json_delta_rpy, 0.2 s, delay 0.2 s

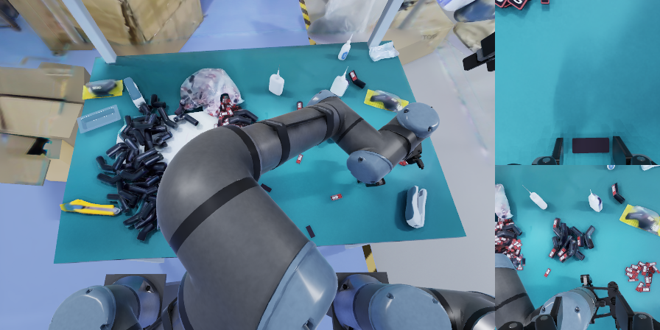R 409 -405 429, 27 24 -93, 13 -97 -21, 53. L 367 -353 13, 0 -1 -100, -98 -21 0, 48. Camera 82 -2 761, 39 0 -92, -1 -100 0

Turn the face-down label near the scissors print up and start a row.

{"right": {"grip": 0.61}, "left": {"position": {"x": 0.1, "y": -0.4, "z": 0.0}, "grip": 0.04}}
